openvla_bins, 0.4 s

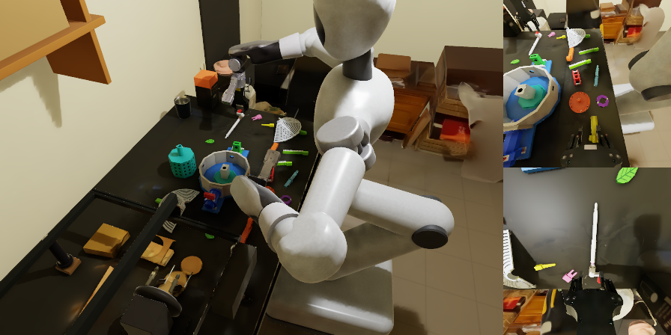R -55 -281 1604, 1 71 70, -92 -26 28, 41. L 50 126 1172, 19 21 96, 93 28 -25, 34. Camera 976, 0 -72 -69

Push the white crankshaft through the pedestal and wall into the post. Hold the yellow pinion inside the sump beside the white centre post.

129 122 138 131 131 128 149 136 137 130 127 129 123 126
